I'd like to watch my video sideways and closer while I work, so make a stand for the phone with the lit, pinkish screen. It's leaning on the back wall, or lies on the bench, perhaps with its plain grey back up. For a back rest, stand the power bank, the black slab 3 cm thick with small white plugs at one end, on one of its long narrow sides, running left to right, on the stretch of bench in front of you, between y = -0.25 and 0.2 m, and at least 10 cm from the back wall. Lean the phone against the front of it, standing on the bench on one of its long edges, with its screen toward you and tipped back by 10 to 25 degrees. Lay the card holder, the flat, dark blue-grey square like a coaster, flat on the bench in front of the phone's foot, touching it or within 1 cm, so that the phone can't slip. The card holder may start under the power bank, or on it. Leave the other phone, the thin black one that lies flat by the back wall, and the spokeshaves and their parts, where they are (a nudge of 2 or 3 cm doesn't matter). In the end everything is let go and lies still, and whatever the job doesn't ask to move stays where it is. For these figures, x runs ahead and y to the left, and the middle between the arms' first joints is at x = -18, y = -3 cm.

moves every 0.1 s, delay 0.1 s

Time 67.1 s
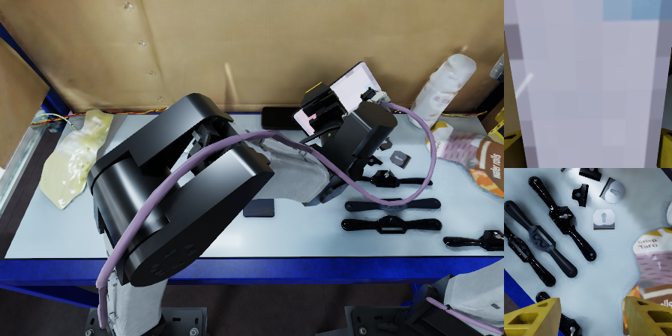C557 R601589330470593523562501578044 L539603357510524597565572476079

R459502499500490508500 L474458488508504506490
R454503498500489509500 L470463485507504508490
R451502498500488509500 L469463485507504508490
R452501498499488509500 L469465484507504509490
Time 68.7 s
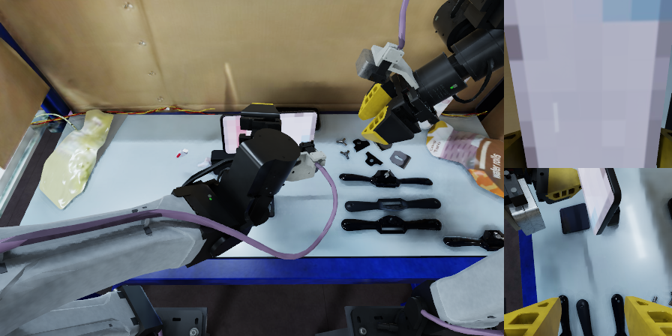C557 R545588330437578497513515598044 L504598335513532594500595468079

R459503504494492508500 L474492486505504511490
R469503503494495507500 L480490490505503507490
R474503503494496505500 L484489492505502505490
R478504503494497505500 L487488494505502504490
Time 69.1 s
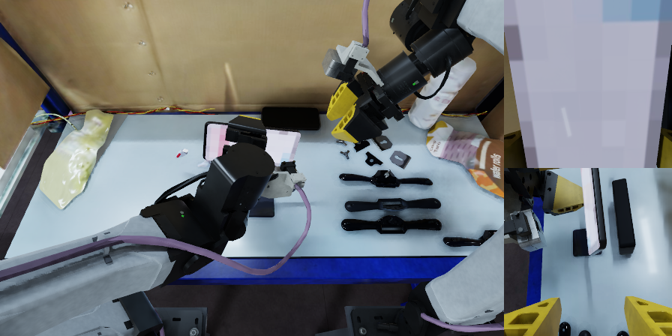C557 R533588330433573488502518598044 L497601331513534593484593468079

R479504502494497504500 L487489494505501503490
R481505501494497503500 L487488495505500501490
R484505502495498503500 L489487496506500500490
R486505502495498503500 L490486497506500499490
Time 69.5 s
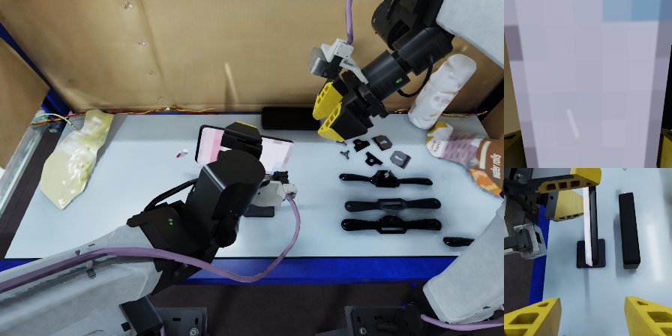C557 R527588330432571483497520598044 L494602329512536592475591468079

R488505501495498502500 L491486498506500498490
R488505502495498502500 L491486498506500498490
R487505501495498502500 L492486498506500497490
R490505500495499502500 L493485499506499497490
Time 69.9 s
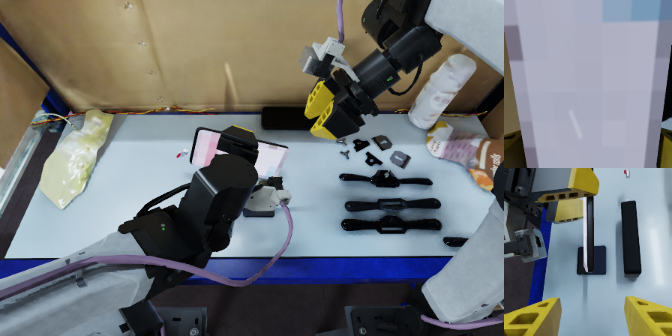C557 R524588331431570481494521598044 L492603327512537592470590468079

R493506500495500501500 L495484500506499495490
R495506500495500501500 L496484501506499495490
R496506501495500500500 L496483501506498494490
R496506501495500500500 L497483501506498494490
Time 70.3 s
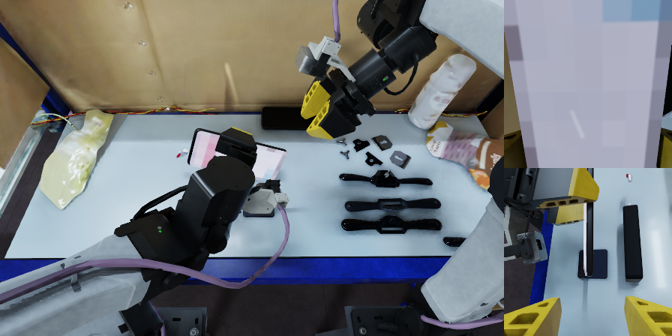C557 R523588331430569480493521598044 L491603327512537592468589468079

R496506500495500500500 L497483501506498493490
R497505499496500500500 L497484502505498494490
R499503498497500500500 L498489502504498495490
R500501498 L499493502503499497490
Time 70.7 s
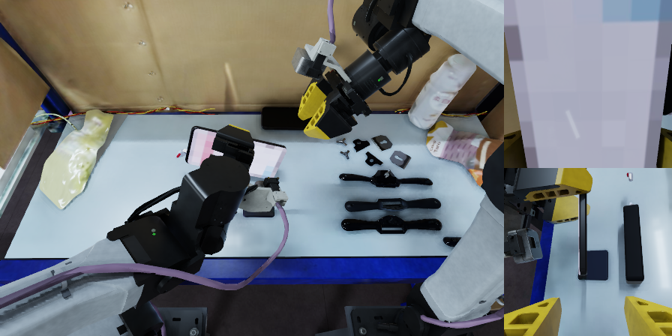C557 R522589331430569479493524597044 L491601327513534593471591471079

L500496501502499498490
L500497501
L500498501
hold
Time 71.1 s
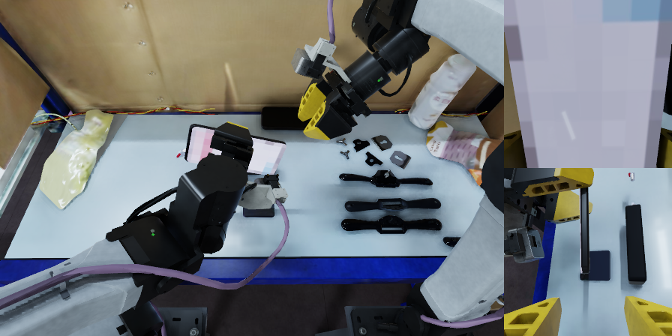C557 R522589331430568478493525597044 L491599327513532594473592472079

hold
hold
hold
R490510495
R481517491
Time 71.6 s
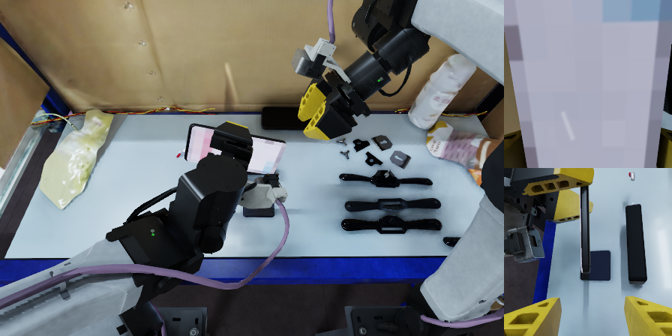C557 R522590331430568477493525597044 L491599327513531594473592473079

R481517491
R482510496505501502500
R485504501507502503500
R485503500507502503500
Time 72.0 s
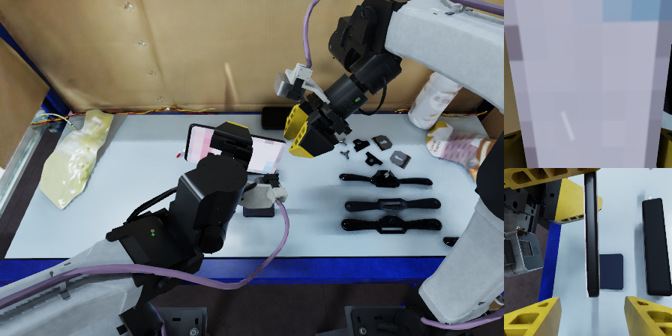C557 R516598327432568472492531595044 L491599327513531594474592473079

R486502500507501503500
R488501501507501502500
R491498502507501502500
R491497502507501502500
